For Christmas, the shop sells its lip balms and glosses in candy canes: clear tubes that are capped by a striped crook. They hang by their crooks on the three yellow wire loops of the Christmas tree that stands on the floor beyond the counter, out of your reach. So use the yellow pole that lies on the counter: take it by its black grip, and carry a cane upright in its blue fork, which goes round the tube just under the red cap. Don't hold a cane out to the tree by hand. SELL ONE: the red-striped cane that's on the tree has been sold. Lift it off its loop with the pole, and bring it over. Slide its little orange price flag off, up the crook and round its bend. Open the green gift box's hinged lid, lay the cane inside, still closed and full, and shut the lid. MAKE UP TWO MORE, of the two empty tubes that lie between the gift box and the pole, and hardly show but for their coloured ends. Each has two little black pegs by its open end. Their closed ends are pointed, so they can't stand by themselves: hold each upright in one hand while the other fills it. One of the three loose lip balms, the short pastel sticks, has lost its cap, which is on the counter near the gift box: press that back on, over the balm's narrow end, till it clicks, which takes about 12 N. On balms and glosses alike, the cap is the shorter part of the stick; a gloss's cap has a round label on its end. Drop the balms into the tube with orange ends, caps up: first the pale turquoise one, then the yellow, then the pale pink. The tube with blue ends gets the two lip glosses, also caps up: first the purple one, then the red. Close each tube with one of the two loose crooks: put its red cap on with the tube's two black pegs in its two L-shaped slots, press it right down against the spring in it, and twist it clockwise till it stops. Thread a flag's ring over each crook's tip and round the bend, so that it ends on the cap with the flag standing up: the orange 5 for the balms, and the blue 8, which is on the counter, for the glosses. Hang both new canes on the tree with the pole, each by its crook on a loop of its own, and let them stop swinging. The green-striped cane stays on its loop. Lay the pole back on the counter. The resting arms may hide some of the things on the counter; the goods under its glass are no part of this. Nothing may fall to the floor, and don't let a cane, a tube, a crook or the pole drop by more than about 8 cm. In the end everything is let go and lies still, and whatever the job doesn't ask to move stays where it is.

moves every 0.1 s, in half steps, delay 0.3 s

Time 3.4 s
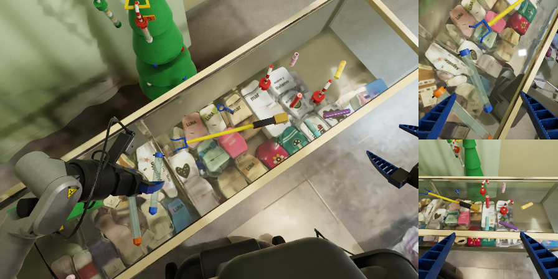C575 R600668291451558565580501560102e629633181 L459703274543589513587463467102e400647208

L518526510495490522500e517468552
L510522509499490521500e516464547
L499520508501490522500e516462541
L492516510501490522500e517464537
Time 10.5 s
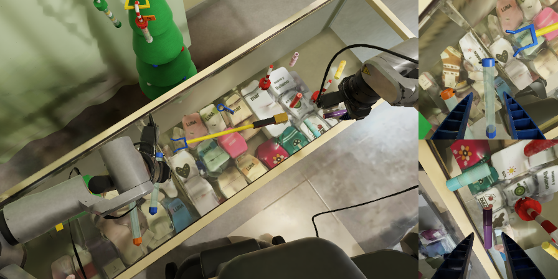C575 R600720328501600500478500597043e619629269 L459716281501598518600500494048e409629232

R500506500 L500508500
R500506500 L500508500
R500506500 L501508498
R500506500 L498508499
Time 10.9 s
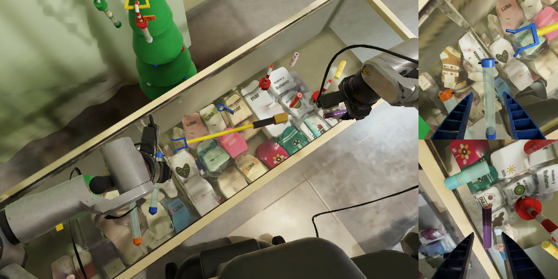C575 R600720328501600500478500598043e618629269 L459717281501598518600500494048e409630232

R500508500 L498508499
R501508498e497490501 L500508500
R501506498e497488501 L501508498
R504502501 L501508498
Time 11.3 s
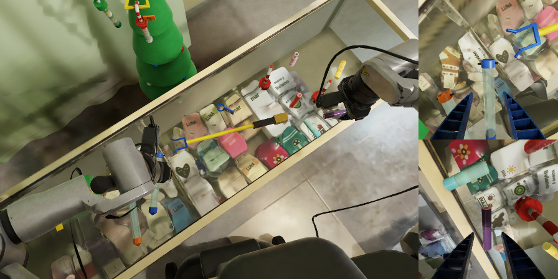C575 R600721328501600500478500598043e618629269 L459718282501598518600500494048e409631232

R499502502 L498508499
R497504501 L498508499
R497506501 L499508497
R500506500 L501508498
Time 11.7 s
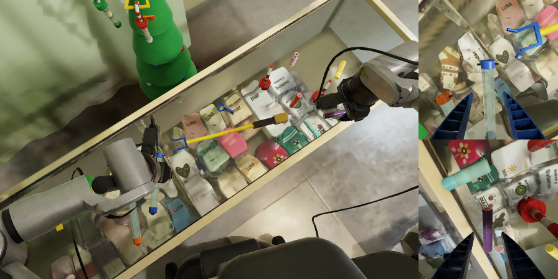C575 R600722328501600500478500598043e618628270 L459720282501598518600500494048e409631232

R500506500 L500508500
R501506498 L500508500
R500506500 L499508497
R500506500 L499508497
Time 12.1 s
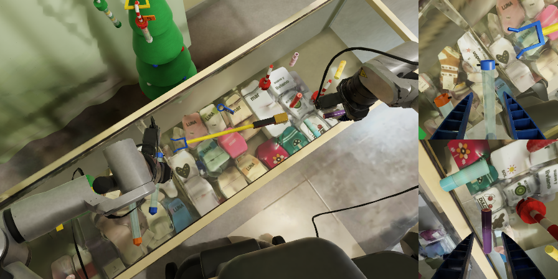C575 R600723328501600500478500598043e618628270 L459721282501598518600500494048e409632233

R500506500 L498508499
R501508498 L500508500
R501508498 L501510498
R501506498 L501508498
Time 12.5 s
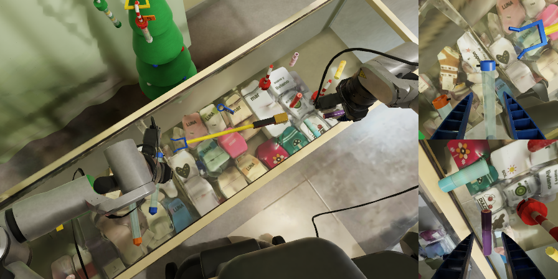C575 R600724328501600500478500598043e617629270 L459722282501598518600500494048e410633233

R500506500 L499508497
R500506500 L498508499
R500506500e497492503 L498508499
R500508500e497492503 L500508500e499518497
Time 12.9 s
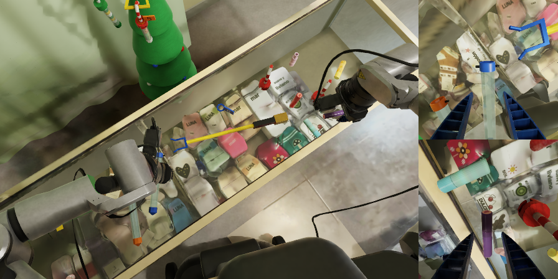C575 R600725328501600500478500598043e617629270 L459724282501598518600500493048e410634233

R504504501 L501508498e499520497
R502504501 L501508498
R499504502 L500508500
R498504499 L500508500
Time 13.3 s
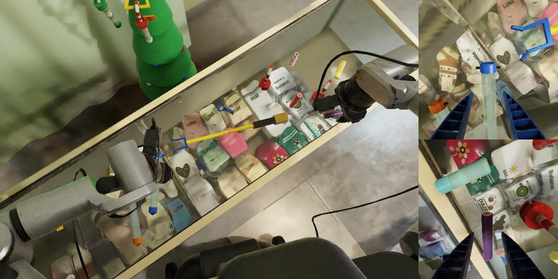C575 R600726328501600500478500598043e617629271 L459725282501598518600500494048e410635233

R498506499 L501508498
R499508497 L499508497
R499508497 L498508499
R501506498 L498508499
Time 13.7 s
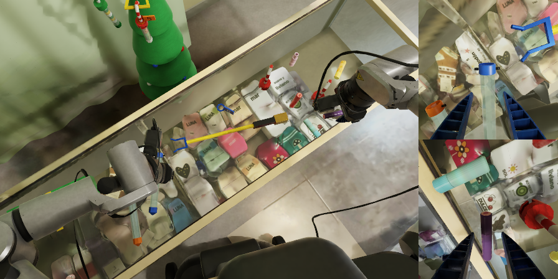C575 R600727328501600500478500598043e617629271 L459726282501598518600500494048e410637233

L501504498
hold
hold
hold
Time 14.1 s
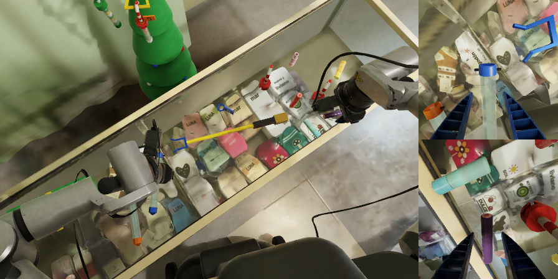C575 R600728328501600500478500598043e616629271 L459727282501598518600500494048e410637233

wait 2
R500500500500498500460 L498502499500500500460
R500500500500498500460 L500502500500500500460
R500500500500500500473 L500500500500500500467
R500500500500500500486 L500500500500500500479
R500500500500500500486 L500500500500500500479
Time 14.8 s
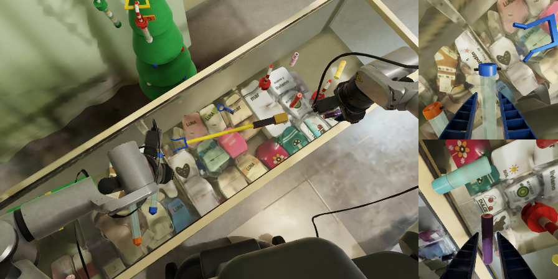C575 R600728328501600500477500597015e616629271 L459728282501598518600500494022e410638233

R500500500500500500486 L500500500500500500479
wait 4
R492476497501500504490
R485450495499500508490
R460432487501502517490
R437426479500504525490
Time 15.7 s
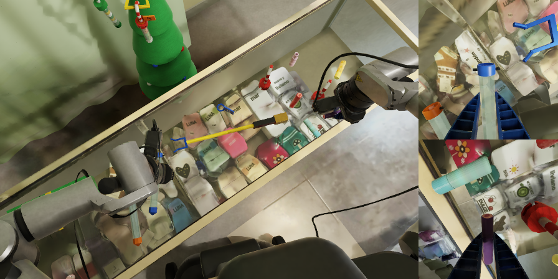C575 R600727327500600500477500597015e617628270 L459728282501598518600500494022e410638233

R423428470498506531490
R418432469499506535490
R417436464499506535490
R420436463499506535490
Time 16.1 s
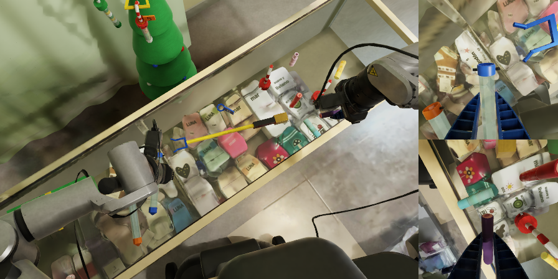C575 R588713322482598499481498598015e622622265 L459728282501598518600500494022e410638233

R418436462499506535490
R420436463499504535490
R418436462499504535490
R420438463499506535490
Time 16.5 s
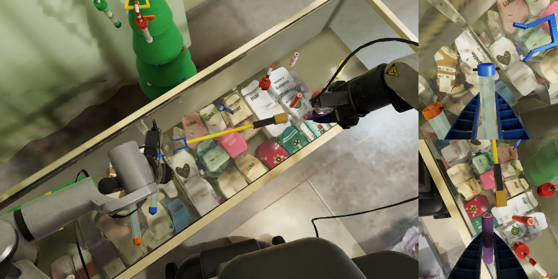C575 R570700315456590499487495599015e626616259 L459728282501598518600500494022e410638233

R420438461497506535490
R420438461498504533490
R418438460499504534490
R419438458499506535490
